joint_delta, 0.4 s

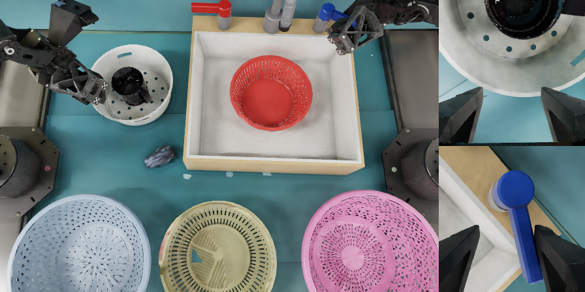R joints -50 -14 41 -12 31 -2, 297 -251 144, 49 27 -83, 71 -68 20, 44. L joints 40 -23 50 -6 51 -18, 149 266 115, 9 -22 -97, -48 -86 15, 47. Camera -129 3 677, 28 0 -96, 0 -100 0

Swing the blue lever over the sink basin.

R541493501504525642501 L673578440421554613499
